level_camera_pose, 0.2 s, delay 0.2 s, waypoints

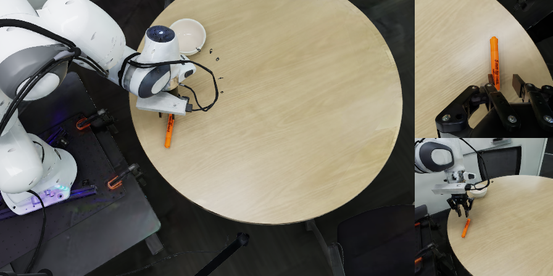R -125 1232 453, -3 97 -25, -98 1 18, 38. Camera 1316, 0 96 29, 100 0 0
R469808363497597475402501518038

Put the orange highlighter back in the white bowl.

R470810361497597476401500513038
